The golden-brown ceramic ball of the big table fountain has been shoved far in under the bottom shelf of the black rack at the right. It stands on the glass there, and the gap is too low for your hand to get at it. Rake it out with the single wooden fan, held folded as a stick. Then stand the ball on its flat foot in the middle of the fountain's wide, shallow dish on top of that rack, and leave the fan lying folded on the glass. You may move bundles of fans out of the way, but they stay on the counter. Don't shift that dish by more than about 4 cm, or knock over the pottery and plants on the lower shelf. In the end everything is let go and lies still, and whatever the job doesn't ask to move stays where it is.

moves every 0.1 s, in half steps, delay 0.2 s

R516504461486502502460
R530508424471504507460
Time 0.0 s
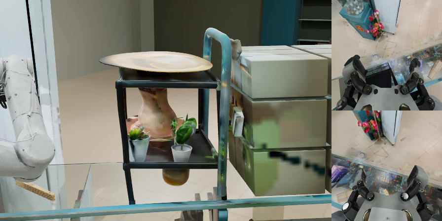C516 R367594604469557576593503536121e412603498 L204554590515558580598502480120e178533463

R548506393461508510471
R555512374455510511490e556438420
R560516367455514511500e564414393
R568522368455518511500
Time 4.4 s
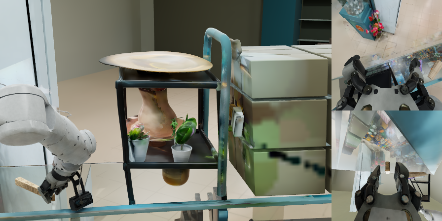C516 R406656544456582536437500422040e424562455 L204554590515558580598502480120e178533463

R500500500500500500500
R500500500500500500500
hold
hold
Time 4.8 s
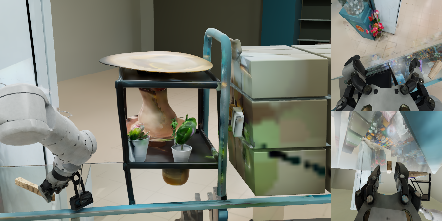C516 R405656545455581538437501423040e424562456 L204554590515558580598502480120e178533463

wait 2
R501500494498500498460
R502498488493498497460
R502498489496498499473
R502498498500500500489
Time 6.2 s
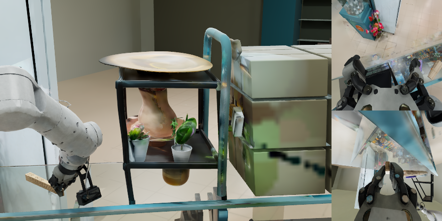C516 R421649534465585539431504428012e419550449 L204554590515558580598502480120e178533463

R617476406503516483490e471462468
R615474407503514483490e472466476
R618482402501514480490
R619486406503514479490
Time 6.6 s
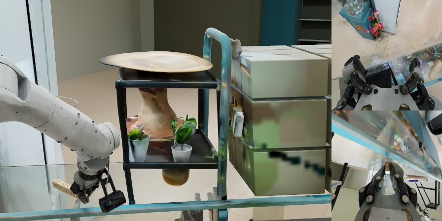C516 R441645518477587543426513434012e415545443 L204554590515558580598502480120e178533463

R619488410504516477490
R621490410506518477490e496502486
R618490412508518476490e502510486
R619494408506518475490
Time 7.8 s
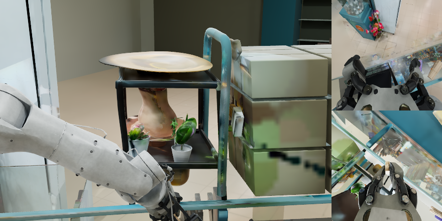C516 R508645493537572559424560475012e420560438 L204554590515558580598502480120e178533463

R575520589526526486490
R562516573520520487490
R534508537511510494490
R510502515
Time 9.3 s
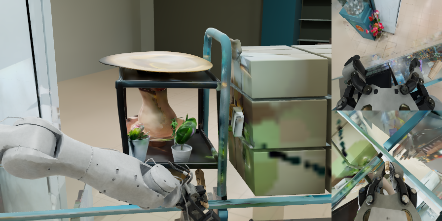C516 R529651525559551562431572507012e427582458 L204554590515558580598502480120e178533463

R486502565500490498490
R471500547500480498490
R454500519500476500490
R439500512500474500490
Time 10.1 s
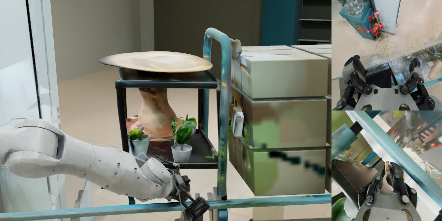C516 R514652543543551574431572490012e427583460 L204554590515558580598502480120e178533463

R430502493498472502490
R430502493500468502490
R436502492500458500490
R444504491498450498490
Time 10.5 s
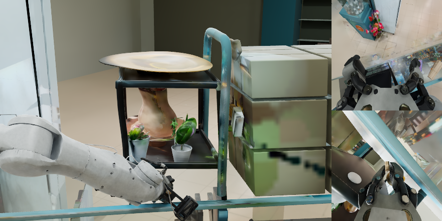C516 R500651542528551582434572478012e427579454 L204554590515558580598502480120e178533463

R470508491496458499490
R487508494496468499490
R499508496498484498490
R503508495
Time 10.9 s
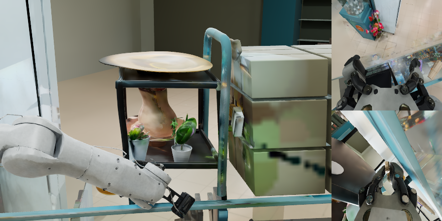C516 R489651541501550587444572459012e427581457 L204554590515558580598502480120e178533463

R501506496
hold
hold
hold
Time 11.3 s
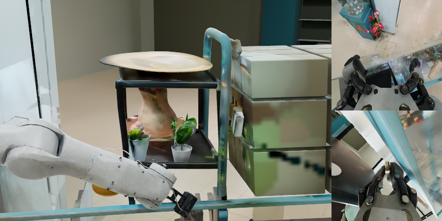C516 R489651541498551586446572456012e427582460 L204554590515558580598502480120e178533463

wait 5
R516486471497516505490
R531474440495532507490
R539456401495546509490
R531460380492554511490
R515470364491554509490
R496482361491548508490
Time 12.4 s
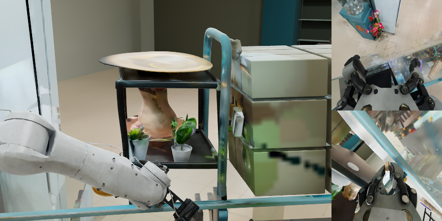C516 R496648526517556581433566468012e425573446 L204554590515558580598502480120e178533463

R472500363491538508490
R458510365491530506490
R441516382492520503490e437466423
R429518398496514501490e436474431
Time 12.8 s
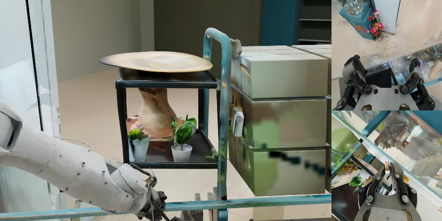C516 R494646495539563567422561488012e413560424 L204554590515558580598502480120e178533463

R413516439500508500490
R403516465498506500490
R393510503500510500490
R386508524500514500490
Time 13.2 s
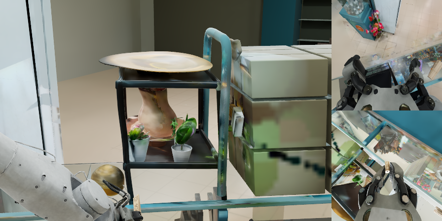C516 R480649481544565562421561492012e403554414 L204554590515558580598502480120e178533463

R388502560503526506490
R399500579501538508490
R412494583504544510490
R423494573506548511490e542546511
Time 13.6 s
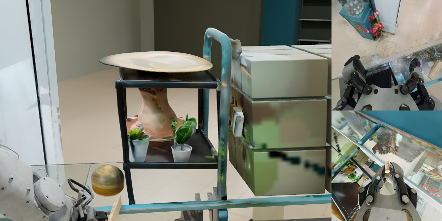C516 R459651488556566550421561509012e398552410 L204554590515558580598502480120e178533463

R446496557506540509490
R462498555506528509490
R496500563505516507490
R519500582505506507490
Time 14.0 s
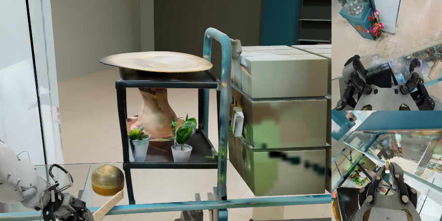C516 R448651498565569532424556534012e405558414 L204554590515558580598502480120e178533463

R536500583505502505490
R535500581507500503490e541550540
R514500565505500505490e526546526
R492498552507500507490
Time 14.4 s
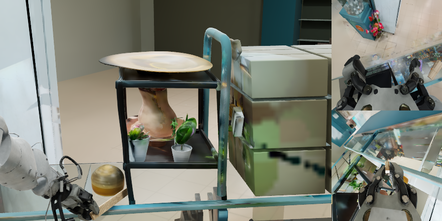C516 R453652513563571532423551538012e414566422 L204554590515558580598502480120e178533463

R460496541508500511490
R439496534508500513490
R424496534508498515490
R421496535511498517490e507538503
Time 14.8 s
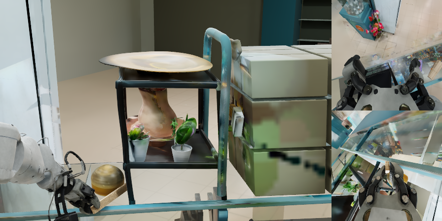C516 R448652520559574534420545540012e417572426 L204554590515558580598502480120e178533463

R422496535511498517490e507544503
R421496537511498517490
R421496537509498517490
R420498533508498515490
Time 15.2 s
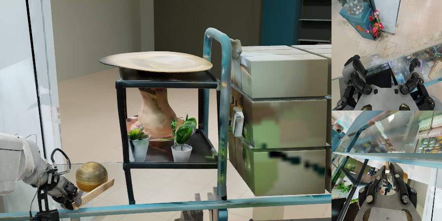C516 R431652526549578539415532542012e419578427 L204554590515558580598502480120e178533463

R434496529508498513490e506542515
R445496523508498511490e504544512
R497496519508490513490
R541500514506480515490
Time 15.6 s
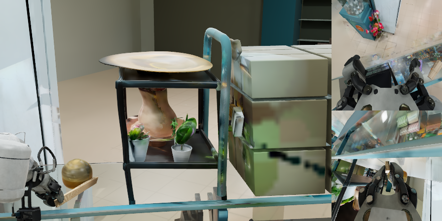C516 R418652531541581542413522544012e419583429 L204554590515558580598502480120e178533463

R590500504509480519490
R602500502509476521490e462546449
R597502499507482517490e476552474
R580502504506486515490
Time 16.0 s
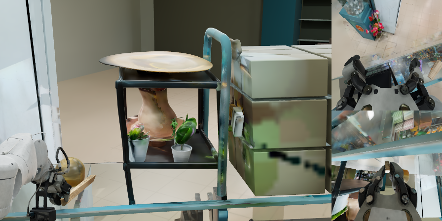C516 R425653533523583551404510527012e416588422 L204554590515558580598502480120e178533463

R545508503506492509490
R527514502e494532503
R504510501e494530501
R502504502
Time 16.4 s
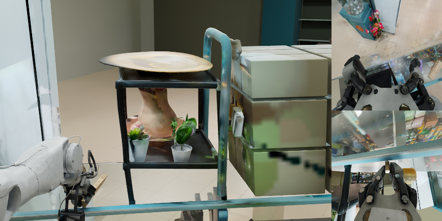C516 R438655533511582555402501518012e413594420 L204554590515558580598502480120e178533463

hold
hold
hold
hold
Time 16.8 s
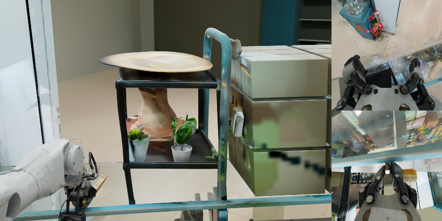C516 R438656533511582556402500518012e412597420 L204554590515558580598502480120e178533463

R500498500500500500540
R500498500500500500540
R500484498500500500540
R499470496500498500540e487530496
R498458498502496498540e485534496
R499448504505496495540
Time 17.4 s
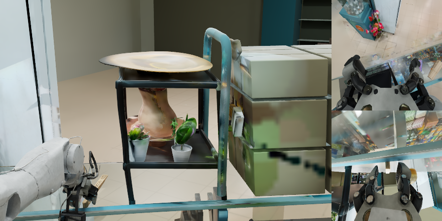C516 R438655533510583555402501518058e412598420 L204554590515558580598502480120e178533463

R494458513507478479540
R491472522508462464526
R484484527509450452512e497494492
R483486531508442446500
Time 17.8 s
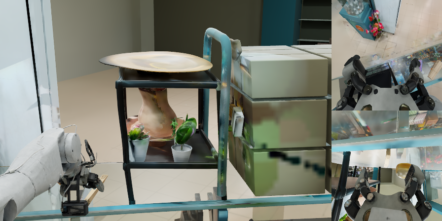C516 R438646535513579560401515502118e410600419 L204554590515558580598502480120e178533463

R479490532505438444500
R481490531505438442500
R477492532505436444500
R477492532503436445500
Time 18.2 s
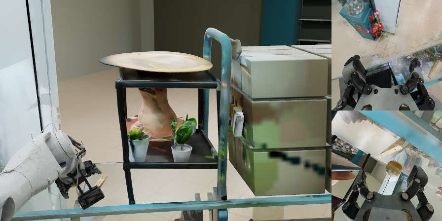C516 R435643542516569571424554465119e411598418 L204554590515558580598502480120e178533463

R481492531501436443500e521462515
R478492530501436443500e526452520
R480492529503436441500
R482492527503438441500
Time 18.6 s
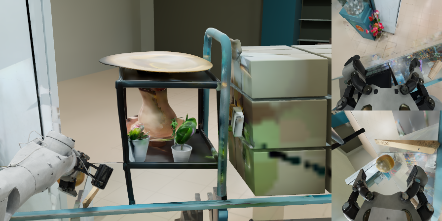C516 R431641547508562578468576443119e413594420 L204554590515558580598502480120e178533463

R486492529509442440500
R488492528515442439500
R488496524515444439500
R490496524517446439500
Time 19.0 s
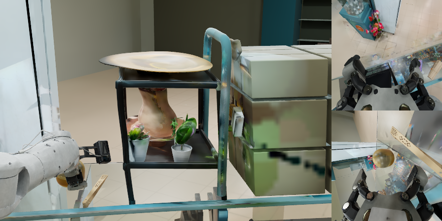C516 R428638554499555584529580448119e417586425 L204554590515558580598502480120e178533463

R488494526517444439500
R488496524515444441500
R488494524517442441500
R490494524517442443500
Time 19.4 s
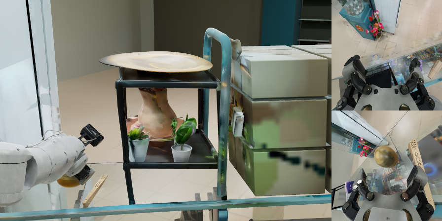C516 R425636560484546587582556485119e421583431 L204554590515558580598502480120e178533463

R492492524516444445500
R492492524516444445500
R495492521513454455500
R497492517511464466500
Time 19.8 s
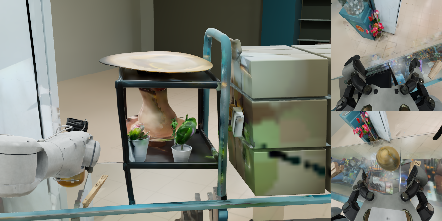C516 R423635564469546583595522524119e423582437 L204554590515558580598502480120e178533463

R498492511507480483500
R499496506503494495500
hold
hold
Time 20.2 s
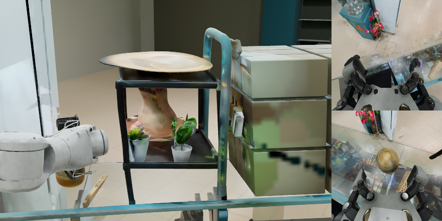C516 R422634566461548578590501544119e425583443 L204554590515558580598502480120e178533463

hold
R492516513
R486532527500498500500
R478552538498496500500
R475562547498496500500
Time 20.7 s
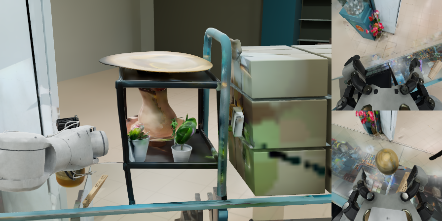C516 R422636568461548579590500544119e425583445 L204554590515558580598502480120e178533463

R476558540
R479546532498496500500
R484532525
R487526520
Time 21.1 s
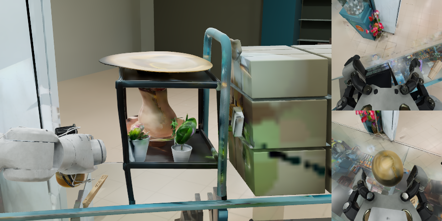C516 R417646577458547578588501547119e427584456 L204554590515558580598502480120e178533463

R494516511
R498508502
hold
hold
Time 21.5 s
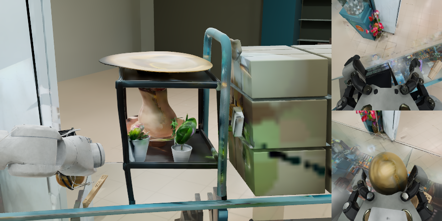C516 R415649580458548577588501547119e427585460 L204554590515558580598502480120e178533463

hold
R500502498500500500460
R500502500500500500460
R500502500500500500460
R500502498500500500460
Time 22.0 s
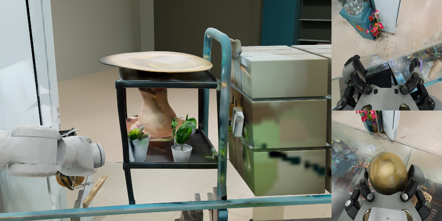C516 R415649580458548577588501547105e427585461 L204554590515558580598502480120e178533463

R500502498500500500460
R500502498500500500460
R501476496
R501452494
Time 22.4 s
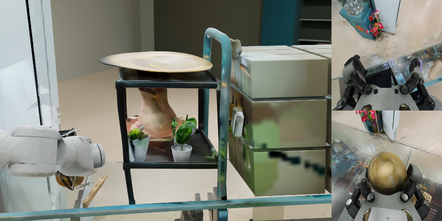C516 R415649580458547577588501547102e427584460 L204554590515558580598502480120e178533463

R512416474509498505490
R519388456517498507490
R536380435516506510490
R537374425514510510490
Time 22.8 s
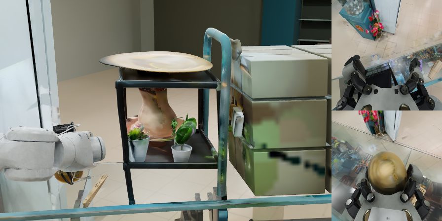C516 R416641575456547577587502549102e426584453 L204554590515558580598502480120e178533463

R540370423509516509490
R540370423505522507490
R540366431501528506490
R538364435498532502490e457456424
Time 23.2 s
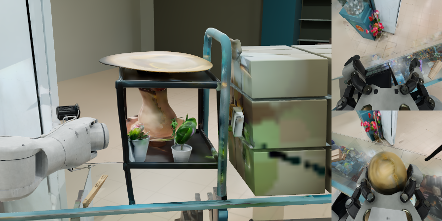C516 R425616557462540583592506539102e421581432 L204554590515558580598502480120e178533463

R533356454498534500490e465452445
R531354467496536499490
R526348484495536497490
R525344494495538495490
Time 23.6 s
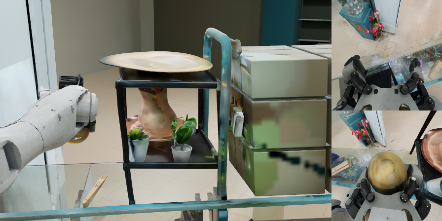C516 R432594548480543588598510517102e415575420 L204554590515558580598502480120e178533463

R521342503497538494490
R519342507497538494490
R524346510499540494490
R527348516499540492490
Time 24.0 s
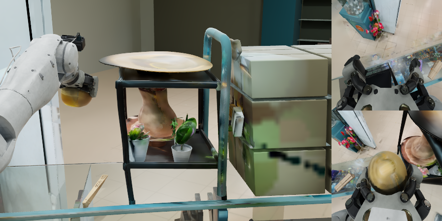C516 R438565546507549587599509488102e414565422 L204554590515558580598502480120e178533463

R543374526497536492490e499416569
R556396532497534494490e492420574
R584428543497534496490
R606442552497532496490
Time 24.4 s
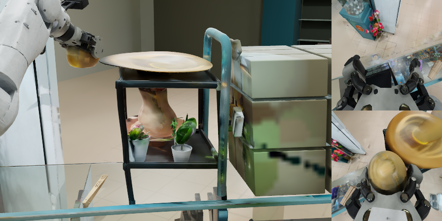C516 R448537549535551579590505457102e413547437 L204554590515558580598502480120e178533463

R625466559497534496490
R629476560499534496490
R627496563499532496490
R626506565501532496490
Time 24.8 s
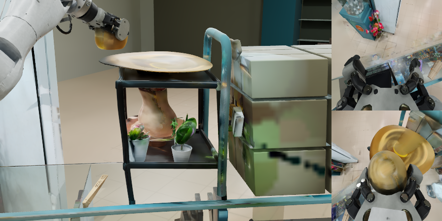C516 R468530558551552569580502440102e411537453 L204554590515558580598502480120e178533463

R602524557503528493490
R578536546503522493490
R550546535502510498490
R537550527
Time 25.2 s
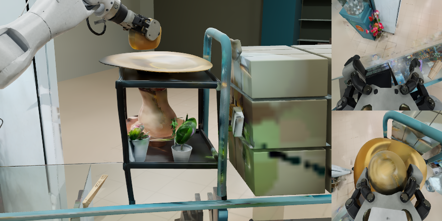C516 R491533569565549558566501425102e408535476 L204554590515558580598502480120e178533463

R526542520
R519534517
R510514511
R503500504
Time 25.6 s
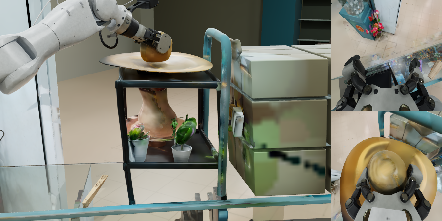C516 R498543574567549555563500423102e409540483 L204554590515558580598502480120e178533463

R500488502
R498488502
R498490502
R498490502
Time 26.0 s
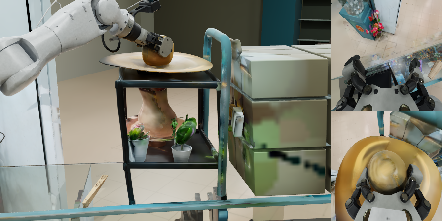C516 R499545575567549555563500423102e410541484 L204554590515558580598502480120e178533463

R498490500
R498492500
hold
hold
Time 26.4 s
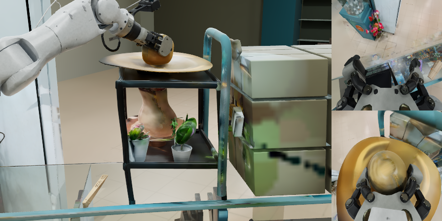C516 R499544575567548556564500423102e410541484 L204554590515558580598502480120e178533463

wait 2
R502506500
R502512500
R502516498
R501518496
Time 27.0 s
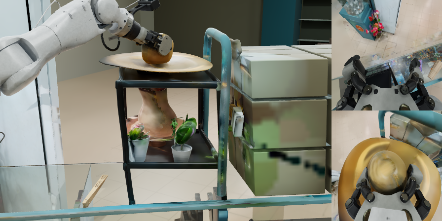C516 R499545575567548556564501423102e410541483 L204554590515558580598502480120e178533463

R502516498
R502514498
R502514498
R502518498
